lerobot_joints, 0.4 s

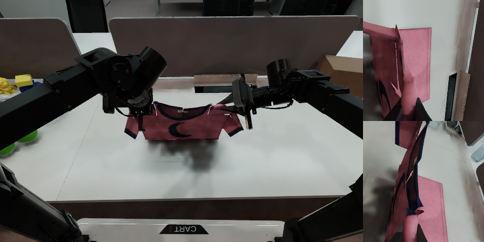R joints 5 89 78 -45 -58 -86, 349 -123 239, 19 87 -46, 88 6 47, 12. L joints -41 92 96 -66 -27 -127, 341 117 249, 57 7 -82, 82 4 57, 11. Camera -50 0 621, 66 1 -75, 1 -100 0
{"right_j1.pos": 5.4, "right_j2.pos": 89.4, "right_j3.pos": 77.8, "right_j4.pos": -44.6, "right_j5.pos": -57.6, "right_j6.pos": -86.0, "right_grip.pos": 13, "left_j1.pos": -40.6, "left_j2.pos": 91.7, "left_j3.pos": 96.3, "left_j4.pos": -65.9, "left_j5.pos": -26.7, "left_j6.pos": -126.9, "left_grip.pos": 13}

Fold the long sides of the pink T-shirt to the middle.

{"right_j1.pos": 7.1, "right_j2.pos": 92.1, "right_j3.pos": 66.9, "right_j4.pos": -56.2, "right_j5.pos": -59.3, "right_j6.pos": -90.9, "right_grip.pos": 0, "left_j1.pos": -41.7, "left_j2.pos": 93.6, "left_j3.pos": 86.8, "left_j4.pos": -73.0, "left_j5.pos": -12.1, "left_j6.pos": -130.3, "left_grip.pos": 0}
